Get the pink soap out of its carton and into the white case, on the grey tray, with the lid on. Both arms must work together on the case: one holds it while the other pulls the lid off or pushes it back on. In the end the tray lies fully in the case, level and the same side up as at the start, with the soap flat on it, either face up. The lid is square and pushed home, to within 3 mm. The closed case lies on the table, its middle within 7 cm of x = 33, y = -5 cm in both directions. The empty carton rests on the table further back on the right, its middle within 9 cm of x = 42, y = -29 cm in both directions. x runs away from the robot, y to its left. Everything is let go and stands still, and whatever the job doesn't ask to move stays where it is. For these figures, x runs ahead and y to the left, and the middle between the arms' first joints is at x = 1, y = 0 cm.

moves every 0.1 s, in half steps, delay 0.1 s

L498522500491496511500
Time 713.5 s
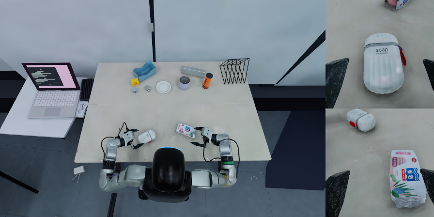C563 R542744328414543528532502595082e579726270 L470751330580546538541505409082e432728266

L496542502481492519500
L498554502478492524500
L500548504481492521500
L500542502485494517500
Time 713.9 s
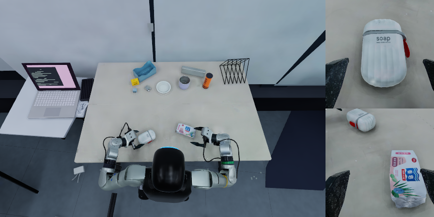C563 R542744328414543528532502595082e579726270 L470759331573558536545500411082e432728268

L500528502491496511500
L502520504494498506500
L504516506
L506516506
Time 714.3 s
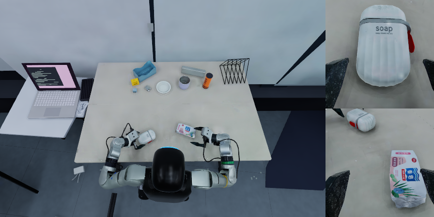C563 R542744328414543528532502595082e579726270 L470763331570563535546498411082e432728269

L508516505
L508516505
L509514507
L506510506
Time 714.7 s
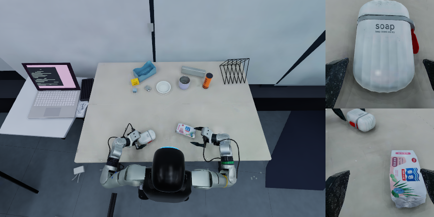C563 R542744328414543528532502595082e579726270 L472766331570563534546497411082e433729270

L502506504
hold
hold
hold
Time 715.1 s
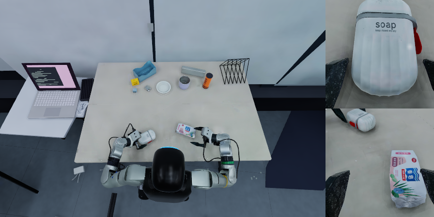C563 R542744328414543528532502595082e579726270 L472767332569563534546497411082e433730270

hold
R480504501500496502500 L500498502502500500460
R460510501500490504500 L500498502500500500460
R446514500500486504500 L500498502500500500460
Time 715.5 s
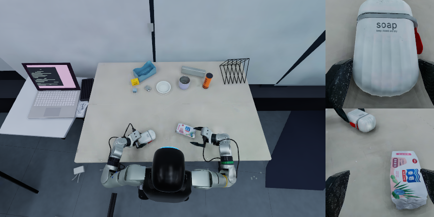C563 R539745328413541526529502596082e578727271 L472767332569563535546498411067e433730271

R444516500500484504500 L500500500500500500460
R444516500498484504500 L516476499500514502460
R444514500498486504500 L532450500500528502460
R464512498498492502500 L530454498500524502490
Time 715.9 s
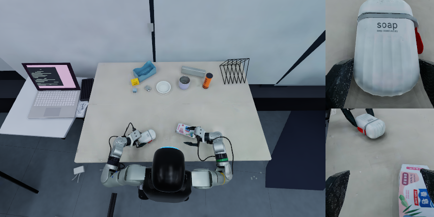C563 R530747328409538518521503598082e575730275 L474763333570564531541500409067e433729273

R462512499500490502500 L538470495498528498490
R454512499500488504500e489504521 L544482493496536498490
R462508501500490504500e493502516 L534488498496528500490
R464510496498490504500 L528498494496526502490
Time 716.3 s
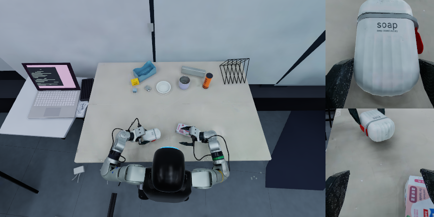C563 R523749328408537513516503599082e573731278 L481758333576563518523499403067e433728281

R464508498500490504500 L528498496496526502490
R462506501500490504500 L530494500500528502490
R476506500500494502500 L520498497498520502490
R480506499500494502500 L516500497498516502490
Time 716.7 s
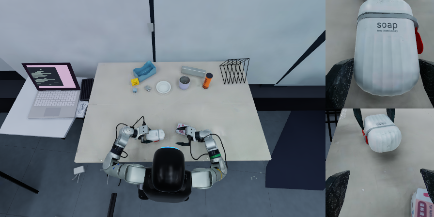C563 R518750328407535509511504599082e571732280 L486757332577564506509498400067e434727287

R480504499500494502500 L516496499500514500490
R478504499500494502500 L518496501500516500490
R480504499502494502500 L516496501500514500490
R480504499502494502500 L516496501500514500490
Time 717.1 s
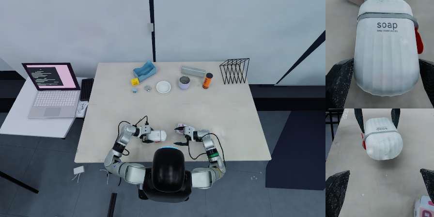C563 R516751328406534507509504600082e570733282 L488757332576565499500498400067e436727290

R480502499502494502500 L516494501500514500490
R484500499 L514494501500512500490e501486520
R488500499 L508496501500506500490e499488512
R492498499 L504498498
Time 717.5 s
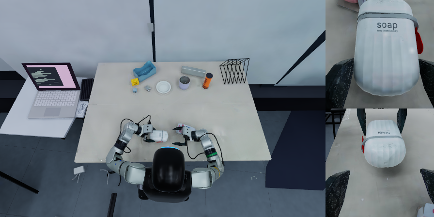C563 R514752328406533505507504600082e569734282 L490757332575565493493497400067e437726293

R494498498 L502496502
R494498498 L502494502
R494498498 L502494502
R494496498 L502494502
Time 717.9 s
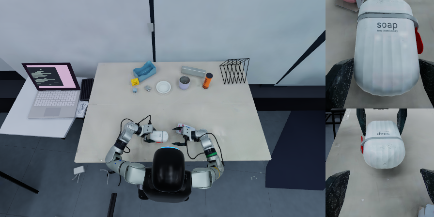C563 R513752328406533505507504600082e568734283 L491757332576565493493497400067e437726293

R496498500 L500496502
hold
hold
hold
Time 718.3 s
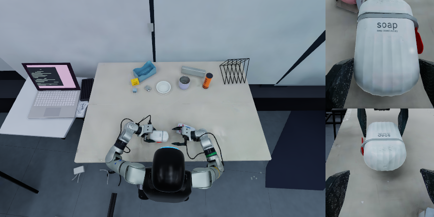C563 R513751328406533505506503600082e568734283 L491756332576565493493497400067e437726293

hold
R482506503
R468512504
R464516506
R472516506498500500500
R476514504
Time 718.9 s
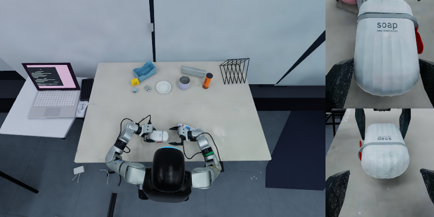C563 R507753329406532505506503600082e565735284 L491756332576565493493497400067e437726293

R480510501
R482508501
R484506501
R484508501
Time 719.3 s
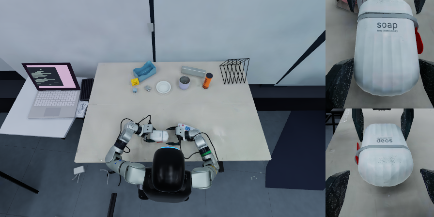C563 R504755330405532504506503600082e563736285 L491756332576565493493497400067e437726293

R484506501
R486506501
R492504501
hold
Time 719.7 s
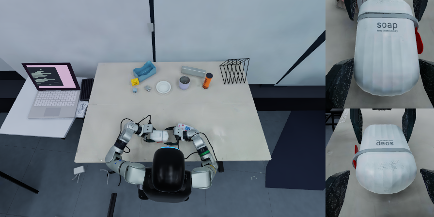C563 R502755330405532505506503600082e562737286 L491756332576565493493497400067e437726293

hold
hold
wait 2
R500500500500500500460
R500500500500500500460
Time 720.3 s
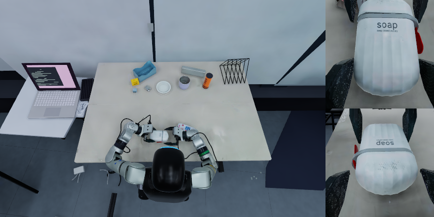C563 R501756330406533504506503600069e562737286 L491756332576565493493498400067e437726293

R500500500500500500460
R500500500500500500460
R500500500502500500460
R500500500500500500460
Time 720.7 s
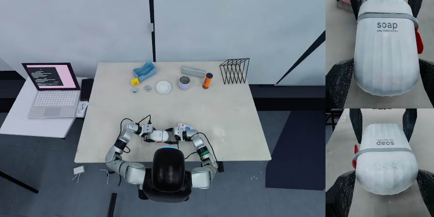C563 R501756330406533504506504600067e562737286 L491756332576565493493498400067e437726293

R512500499
R524500496
R550500497
R570500497
R578494493499504484490 L498504502
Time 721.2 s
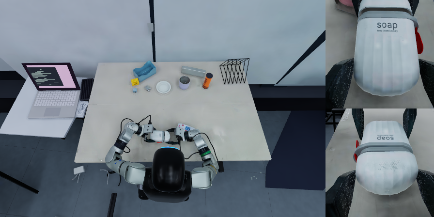C563 R510756329406535505506504600067e566734284 L491756332576564493493498400067e436725293

R567480483498502472490
R565476478497500460490 L500512500501502512490e497486510
R561476476495500458490 L502522500502504524490e499482518
R563478480495502456490 L506530496500504534490
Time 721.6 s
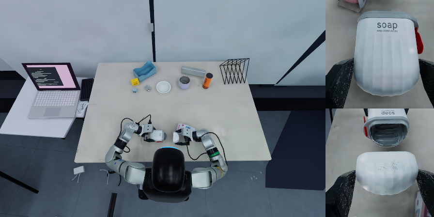C563 R521754326416554504507503600067e574728282 L490757333572569494493499400067e437724295

R563478478495502458490 L509534491501502538490
R565480480495502458490 L507528491501500540490
R565482480495502456490 L509520491501500540490
R565488482495502454490 L509510491501502538490
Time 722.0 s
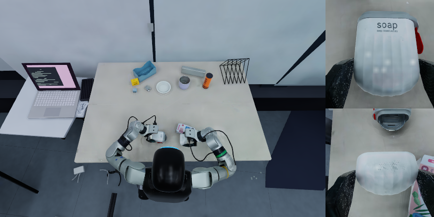C563 R532750322433574502507504600067e580719282 L491760333555583494493498400067e439721300

R563494478495504454490 L507508491499500538490
R565500478495504454490 L505504492498500534490
R565502480495504454490e516440497 L505502492500500532490
R563506482495504452490e510442501 L494502494499500522490
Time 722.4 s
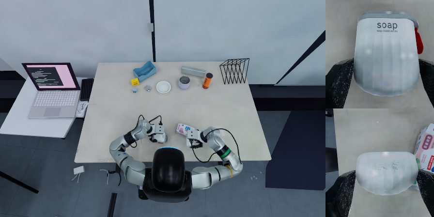C563 R543749319456590501508503600067e583710282 L492760333537593495493498400067e442718306

R559514478493504454490 L484504495499500514490
R556522474491504455490 L472504498
R561522478493506452490 L468502502500500500490
R561522480495506450490 L482502499
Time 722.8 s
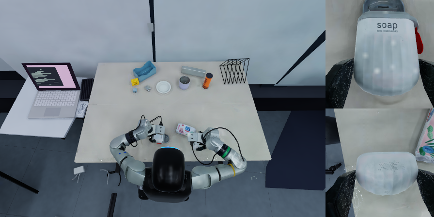C563 R552751315483598498508504600067e584703284 L487760332531595495494497400067e442716307

R561522480497506450490 L496498500
R561524480497506450490e493476520
R561528478495506450490e490478525
R557540476493506454490
